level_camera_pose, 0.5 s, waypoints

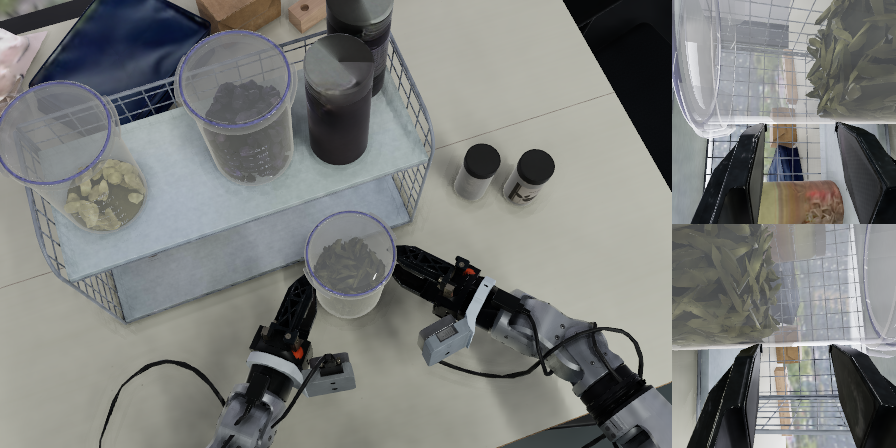R 70 740 224, -85 13 51, -4 -98 19, 37. L -32 739 190, 35 14 93, 7 98 -17, 36. Camera 846, 0 94 34, 100 0 0
R517685306415513551496402519037 L492685297535514593507598483036

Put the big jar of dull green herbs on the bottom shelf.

R511682313419513557498402520036 L489682307537514592507598483036
